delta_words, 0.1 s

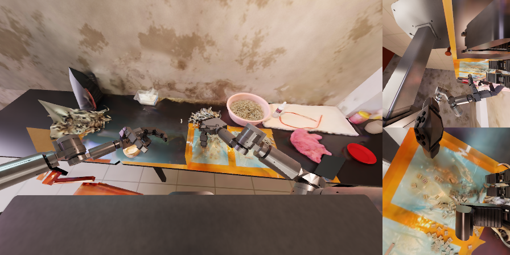R 88 645 425, -15 95 -26, -20 -29 -94, 124, tips -60 -28 152, -101 -167 146, -79 -191 142, -6 -90 64. L -189 563 322, 78 6 -62, 42 68 59, 128, tips -61 47 147, -94 191 127, -73 217 120, -11 105 33. Base. Camera 704, 0 79 61, 100 0 0

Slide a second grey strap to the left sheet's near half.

R right 1 down 3 near 1 tipaway 0 open 1t500500500i500500500m499499500r500500500 L right 0 close 1t499500500i500500500m500501500r500500500
